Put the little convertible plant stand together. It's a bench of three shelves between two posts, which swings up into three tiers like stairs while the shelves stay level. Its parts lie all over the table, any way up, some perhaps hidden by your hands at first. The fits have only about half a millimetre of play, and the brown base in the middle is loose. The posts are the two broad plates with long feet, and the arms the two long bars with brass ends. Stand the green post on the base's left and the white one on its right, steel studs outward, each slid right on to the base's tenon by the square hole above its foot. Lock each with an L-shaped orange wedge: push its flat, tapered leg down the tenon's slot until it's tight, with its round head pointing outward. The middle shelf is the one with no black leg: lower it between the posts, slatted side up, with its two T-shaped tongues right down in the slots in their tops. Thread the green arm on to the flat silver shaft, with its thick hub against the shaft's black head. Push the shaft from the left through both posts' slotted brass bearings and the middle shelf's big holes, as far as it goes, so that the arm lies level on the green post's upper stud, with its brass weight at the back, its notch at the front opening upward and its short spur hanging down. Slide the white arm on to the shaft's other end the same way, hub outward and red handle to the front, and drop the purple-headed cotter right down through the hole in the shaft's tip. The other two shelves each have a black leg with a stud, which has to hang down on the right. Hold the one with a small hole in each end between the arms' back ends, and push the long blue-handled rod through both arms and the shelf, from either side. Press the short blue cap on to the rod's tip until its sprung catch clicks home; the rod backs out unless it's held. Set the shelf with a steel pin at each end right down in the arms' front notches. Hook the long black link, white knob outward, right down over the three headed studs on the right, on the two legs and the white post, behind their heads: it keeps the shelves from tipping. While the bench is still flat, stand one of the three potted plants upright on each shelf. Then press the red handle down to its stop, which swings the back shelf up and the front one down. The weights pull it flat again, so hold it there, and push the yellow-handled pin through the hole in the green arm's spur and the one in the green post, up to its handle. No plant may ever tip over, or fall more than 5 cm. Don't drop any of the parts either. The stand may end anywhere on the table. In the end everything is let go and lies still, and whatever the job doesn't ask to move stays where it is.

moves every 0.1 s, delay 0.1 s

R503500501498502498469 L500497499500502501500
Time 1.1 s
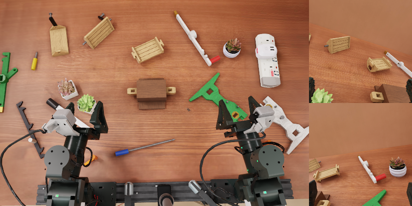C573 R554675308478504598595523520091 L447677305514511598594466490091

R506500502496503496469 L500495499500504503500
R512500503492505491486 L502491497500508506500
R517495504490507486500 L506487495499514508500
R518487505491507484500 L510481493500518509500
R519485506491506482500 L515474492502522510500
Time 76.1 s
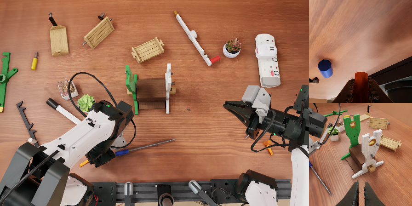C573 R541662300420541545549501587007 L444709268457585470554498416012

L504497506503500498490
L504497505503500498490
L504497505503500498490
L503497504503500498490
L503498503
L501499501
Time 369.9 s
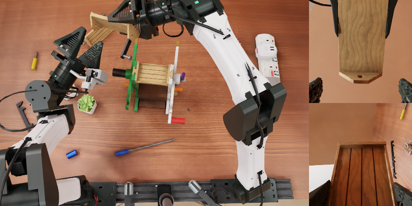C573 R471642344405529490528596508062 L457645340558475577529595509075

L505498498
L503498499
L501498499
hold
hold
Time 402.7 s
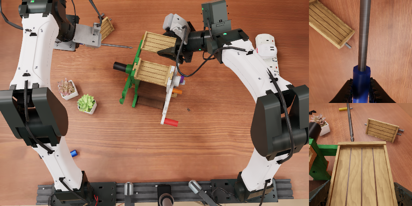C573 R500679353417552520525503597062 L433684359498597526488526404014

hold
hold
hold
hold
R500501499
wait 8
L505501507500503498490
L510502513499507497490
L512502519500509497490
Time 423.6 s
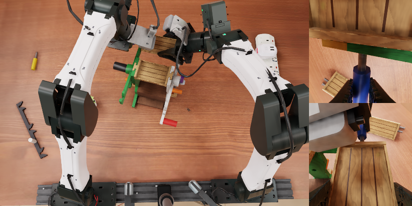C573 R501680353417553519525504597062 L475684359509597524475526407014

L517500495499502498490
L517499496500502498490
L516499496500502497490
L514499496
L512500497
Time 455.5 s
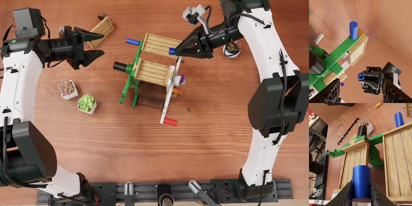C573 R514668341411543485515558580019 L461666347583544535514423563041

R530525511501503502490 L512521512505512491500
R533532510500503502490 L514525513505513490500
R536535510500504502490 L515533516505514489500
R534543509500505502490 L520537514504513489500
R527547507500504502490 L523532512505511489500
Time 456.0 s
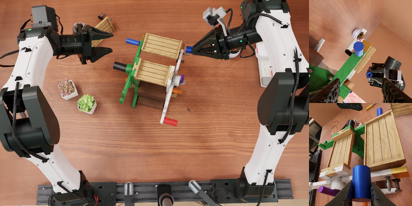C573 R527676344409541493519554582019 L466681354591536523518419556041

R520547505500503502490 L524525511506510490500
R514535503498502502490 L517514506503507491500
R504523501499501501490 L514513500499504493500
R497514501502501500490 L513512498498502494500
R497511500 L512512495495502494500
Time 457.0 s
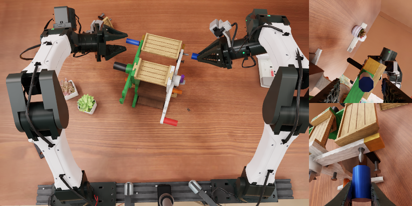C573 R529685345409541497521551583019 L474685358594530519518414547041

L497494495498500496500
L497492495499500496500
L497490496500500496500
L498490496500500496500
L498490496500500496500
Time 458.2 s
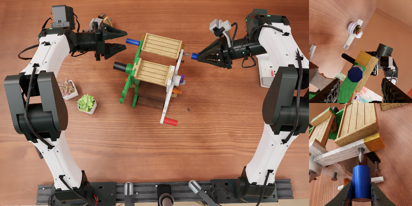C573 R529685345409541497521552583019 L474681357595526518515413547041

L499504499
L499503500
L500503499
L500503499
L500502500
hold
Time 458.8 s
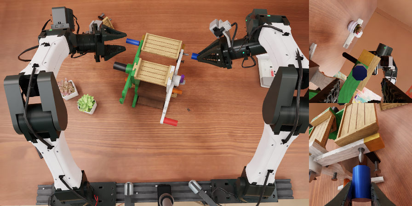C573 R529685345409541497521552583019 L473682357595526518514413548041

hold
L503502502
L505503502500499501500
L508505502
L510505500496499501500
L510503500497499501500
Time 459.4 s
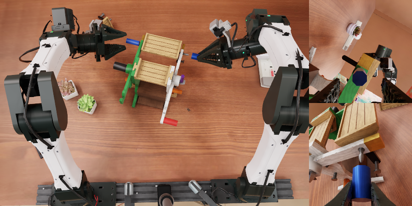C573 R529685345409541497521552583019 L473683358595525520513413547041

L513503499
L515502499
L514501499
L514501500
L514502500
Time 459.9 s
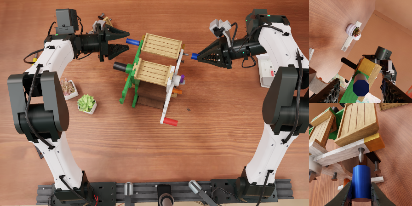C573 R529685345409541497521552583019 L476684359595524520512413548041

L512501499
L509501498
L506500499
L506499499
L506499499
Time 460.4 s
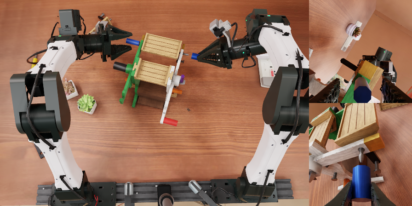C573 R529685345409541497521552583019 L478685359595525520512414549041

L506499499
L505499500
L503500500
hold
hold
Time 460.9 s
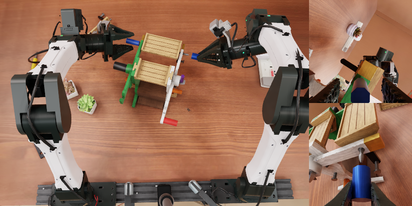C573 R529685345409541497521552583019 L479684359594526520514414549041

hold
hold
L500500500500500500494
L500500500500500500494
L500499500500500500488
L500500500500500500488
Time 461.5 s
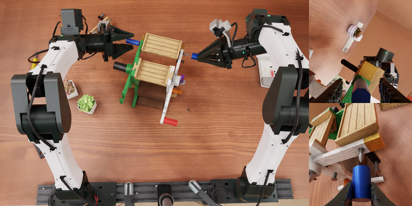C573 R529685345409541497521552583019 L479684359594527520514414549031

L500500500500500500488
L500500500500500500488
L500500500500500500488
L500500500500500500491
L500500500500500500492
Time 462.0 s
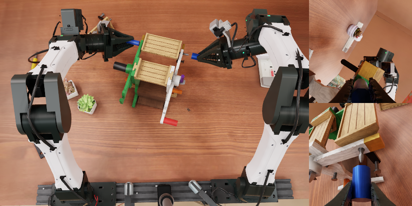C573 R529685345409541497521552583019 L479684359594527520514414549014

L500500500500500500495
L500500500500500500495
L500500500500500500504
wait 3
R498500501
R493500502500500499490
R491500502
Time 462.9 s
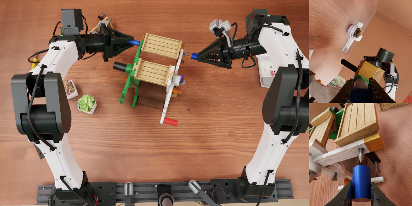C573 R528685345409541498521551584019 L479684359594527520514414549014

R493499500
R497499499
hold
hold
hold
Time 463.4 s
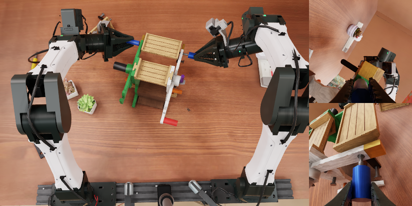C573 R527685345409541497521552583019 L479684359594527520514414549014

hold
hold
hold
R501502499
R501502499
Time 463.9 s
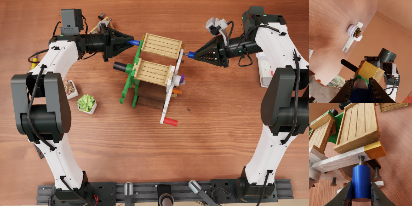C573 R527685346409541498521551583019 L479684359594527520514414549014

R501502499
R501502499
R501502499499500499490
hold
hold
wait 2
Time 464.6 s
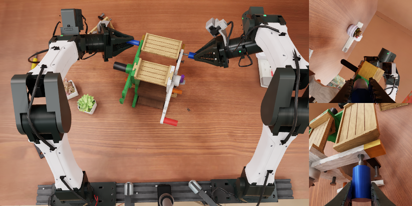C573 R527685345409542497521551583019 L479684359594527520514414549014

hold
R497500501
R494500501
R492499501
R490499501
R490499501
R490499502
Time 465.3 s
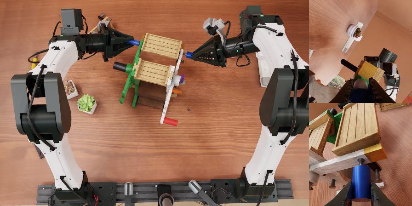C573 R524685346409542497521551584019 L479684359594527520514414549014

R490499501
R490499501
R491499501
R493499501
R496499500
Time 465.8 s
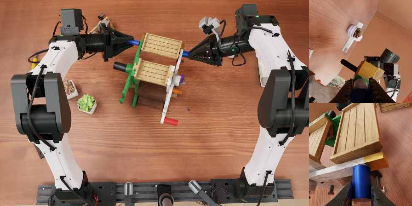C573 R522685347410543498522552583019 L479684359594527520514414549014

R496499500
R496499500
R496499500
R496499500
R496499500
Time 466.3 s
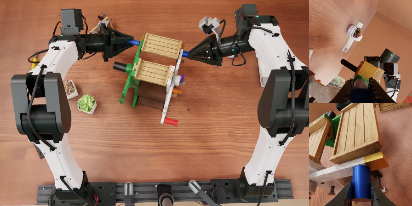C573 R522685347410543498522552582019 L479684359594527520514414549014

R497499500
R498499499
R498499499
R498499499
hold
hold
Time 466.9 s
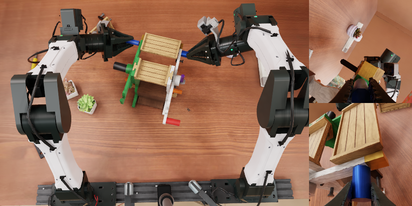C573 R521685347410543497522551583019 L479684359594527520514414549015

hold
R497496500500499502490 L505499497500502499500
R493493500501498504490 L508498495499503498500
R490489501502497505490 L512497492498505497500
R487485501503497507490 L516496489498506495500
R486485502503496507490 L515496490499506496500
R486484502502496506490 L515496490498506496500
R486484503503496506490 L515496490498506496500
R486486504504496507490 L515496491499506496500
R489489504503497506490 L511497493500505497500
R491491504502497505490 L509498495500504498500
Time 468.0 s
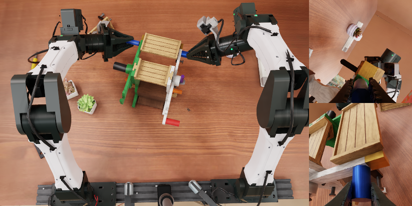C573 R521685346410544497522552583019 L479684358594526520514414549014

R492493504502497504490 L507498497500503498500
R494495505502498504490 L504499499501502499500
R496498505502499503490 L502500500500501500500
R498500504501499502490 L500500501501500501500
R498501503 L499500502
R498500503 L499500502
R498500504 L499500502
R498500504 L499500502
R498500504 L499500502
R498500504 L499500502
R498500504 L499500503
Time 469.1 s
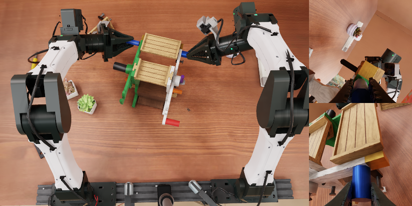C573 R521685346411545496522551583019 L479684358594527520514414550014

R498500504
R499500504
R499499503
R499499502
R499499502
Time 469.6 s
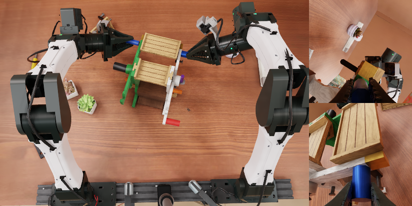C573 R521685347411544495521552583019 L479684359594527520514414548014

R499499502
R496496501501499502490 L508498495499503498500
R493492499501498503490 L515496490498506496500
R489488499502498505490 L522494484497509493500
R486485499503497507490 L529492479497511491500
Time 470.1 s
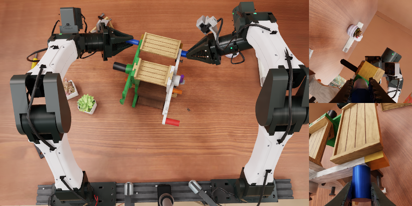C573 R521685347410544495521552583019 L479683359594527520515414548014

R486486499503497507490 L528493480497511491500
R486486499503497507490 L527493480496511491500
R486486499502497507490 L527493480496511491500
R486486499502497507490 L527493480497511491500
R486486499502497507490 L527493480497511491500
R486486499503497507490 L527493480497511491500
R486486499503497507490 L527493480497511491500
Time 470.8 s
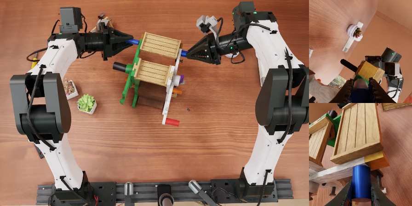C573 R521684347410544495521552583019 L479683359594527520515414548014

R486486499503498507490 L527493480497511491500
R489490499502498505490 L522495484498508493500
R492492499501499504490 L517497488498507495500
R494494499501499503490 L514498490498505496500
R494494499501499503490 L514498490498505496500
R495495499501499502490 L511499492498504496500
R496497499 L509500493499503497500
R498498499500500501490 L507501495499502498500
R499499499 L504502496
R500500499500500500490 L502502498499501499500
R501501499499501499490 L500503499499500500500
R501501499 L500503499
R501501499 L500503499
R501501499 L501503499
R501502499 L501503499
R501501499 L501503499
R501501499 L501503499
R501501499 L500503499
R501501499 L500503499
R501501499 L500503499
R501501499 L500503499
R501502499 L500503499
R501501499 L500502499
R501501498 L500502499
R501501499 L500502499
R501501499 L500502499
R501501498 L501502499
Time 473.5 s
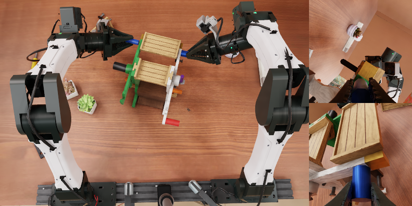C573 R521685347410544495521552583019 L479683359594527520515414548014

R501501498 L500502499
hold
hold
hold
R501501498500500500518 L501501499500500500520
R501500498500500500518 L500501500500500500520
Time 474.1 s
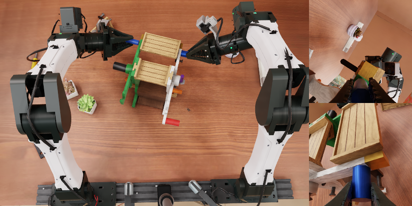C573 R521685347410544495521552583021 L479684359594527520515414548022

R501501497500500499514 L500501500500500499512
R505504498499501497500
R506505498499501497500
R506504499499501497500
R508508503498501497500 L496503503498499499500
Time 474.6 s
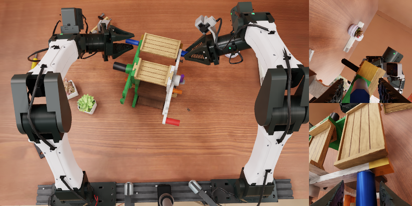C573 R519684346409542494519552583035 L479684359594527519515413547034

R509512507497502498500 L493508506497499499500
R515508508498502498500 L488507506497499500500
R523505509 L484501505
R530495504502502498500 L477494506504498501500
R532487498508502498500 L472494506506498501500
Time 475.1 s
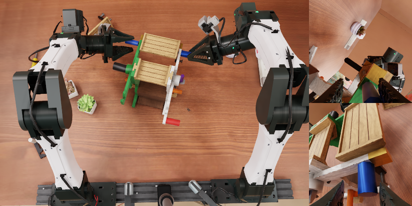C573 R524684346410543494522556580035 L478687357595527516514416553034

R531480492511502498500 L469494506506498502500
R523478490511501498500 L473495508507498503500
R518477481513503498500 L469499509510498505500
R515482471514504497500 L464502509512499507500
R512487476510504497500 L468503510512499507500
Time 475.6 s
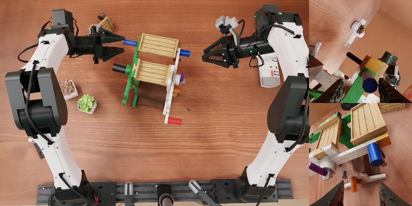C573 R533676338411545505527544586035 L468686356595527517514417554034

R511486475510505497500 L466507512516500509500
R510490472510507497500 L469506512518502510500
R509493473507507498500 L473503511518502509500
R510489471507507498500 L470507512520503511500
R511490469508508498500 L467509511520503512500
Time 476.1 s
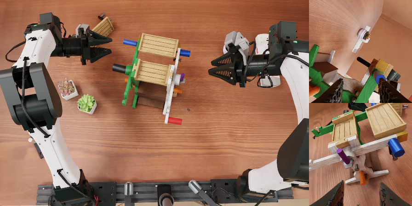C573 R536670326413546519534529589035 L458691358593531519521412543034

R510493472507508498500 L469509512520503511500
R510491471509508498500 L465512511520504512500
R510492469509508498500 L463514511521505513500
R510494472507508498500 L466513511521505513500
R509491472509507498500 L464513510521505513500
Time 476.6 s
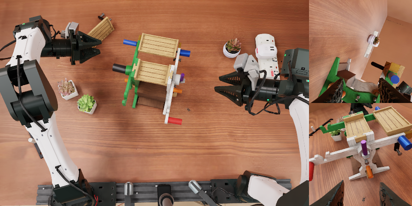C573 R539665313416544532543515589035 L448697360591536521530409528034

R509492469510508499500 L464513510521505513500
R507493471509507499500 L466512509520504513500
R504495474507505499500 L463514509520505514500
R502498479506503499500 L460515510522506515500
R502501488503501499500 L461515512523507517500
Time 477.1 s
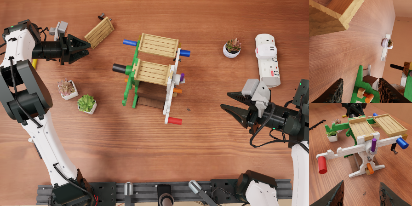C573 R541662301422542546552502586035 L436703363587542525542409507034

R501501495 L464513512523508518500
R501502501 L477505514523510519500
R502502501 L488499517523512519500
R502502501 L494494518522513519500
R502502501 L495492520521512519500
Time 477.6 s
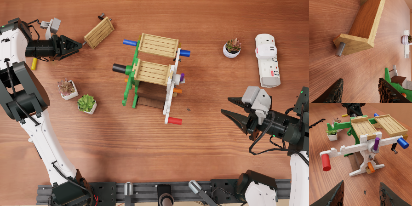C573 R541661299422542547552500586035 L428707368581551528557420480034

R501501502 L500492519520512519500
L501491520520512519500
L501490520519512519500
L500488522520512520500
L505494524520511520500
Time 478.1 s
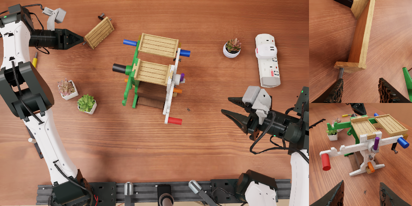C573 R542662300422541546551501586035 L430703374574560530566440455034

L511501526519511519500
L515509519513509515500
L516513513507506511500
L509514507503503508500
L502505502501501505500
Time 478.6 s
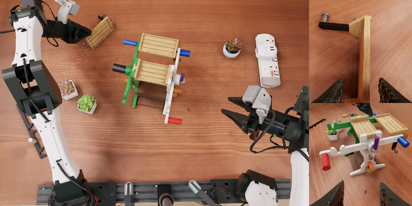C573 R542662300422541546551501586035 L436706382568566533568460438034

L498495502502500504500
L496489502503500504500
L496486503503500504500
L496483503504500504500
L496480504505500504500
